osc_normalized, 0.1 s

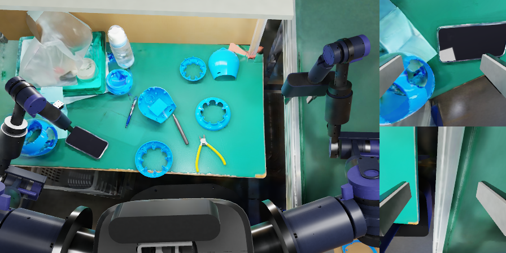R 428 -425 187, 2 0 -100, 1 -100 0, 71. L 398 435 129, 1 -2 -100, -55 -83 1, 85. Camera -43 -41 1267, 34 0 -94, -4 -100 -1

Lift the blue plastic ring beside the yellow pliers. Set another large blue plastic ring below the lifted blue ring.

[0.029, 0.157, -0.027, 0.000, 0.006, 0.004, -0.20, -0.071, -0.152, -0.014, 0.000, 0.004, 0.145, -0.69]
